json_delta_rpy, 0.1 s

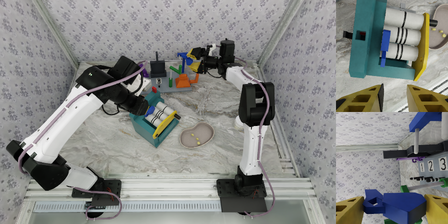R 563 -108 204, 39 90 -22, -7 -21 -98, 59. L 245 104 272, 24 -29 -93, -50 -86 14, 23. Camera -112 -3 855, 50 1 -86, 0 -100 -1

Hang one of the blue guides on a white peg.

{"right": {"position": {"x": 0.2, "y": 6.5, "z": -5.8}, "rotation": {"roll": 0.1, "pitch": 0.9, "yaw": 0.3}, "grip": 0.18}, "left": {"position": {"x": -0.2, "y": 1.2, "z": -3.3}, "rotation": {"roll": 1.1, "pitch": -0.8, "yaw": -1.3}}}
